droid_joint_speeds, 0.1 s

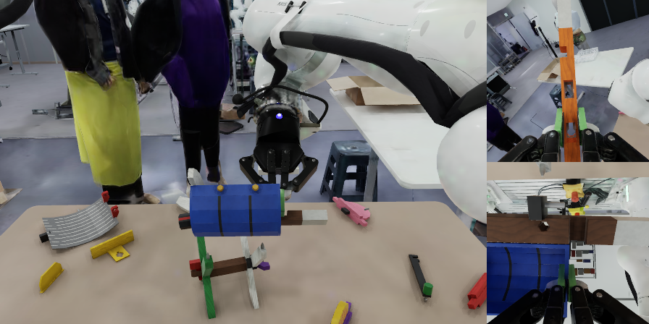R joints 30 32 -5 -65 33 49 40, 380 -62 262, -83 4 -56, -5 -100 0, 5. L joints -21 -17 -1 -103 -59 151 88, 585 130 626, 66 -72 -20, -72 -55 -42, 19. Camera -90 -28 567, 90 3 -44, 3 -100 -2

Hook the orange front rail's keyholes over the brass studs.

[-0.05, 0.06, -0.08, -0.02, 0.34, 0.11, 0.44, 1.00, -0.07, -0.36, -0.02, -0.23, -0.09, 0.09, 0.16, 1.00]
